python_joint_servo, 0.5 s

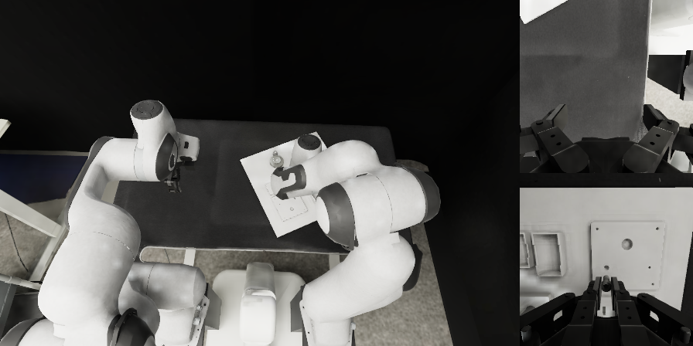R joints 17 5 -4 -152 2 157 122, 411 -150 83, 0 1 -100, -42 91 1, 12. L joints 0 -41 -1 -154 -1 113 45, 329 243 318, 1 0 -100, -100 0 -1, 85. Camera -122 -15 1177, 48 1 -88, 3 -100 1
right.servo_j([0.305, 0.090, -0.062, -2.655, 0.043, 2.741, 2.123])
right.gripper.move(0.012)
left.servo_j([-0.007, -0.724, -0.012, -2.691, -0.013, 1.979, 0.778])
left.gripper.move(0.085)

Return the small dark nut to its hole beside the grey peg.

right.servo_j([0.212, 0.223, -0.136, -2.316, 0.058, 2.536, 1.937])
right.gripper.move(0.000)
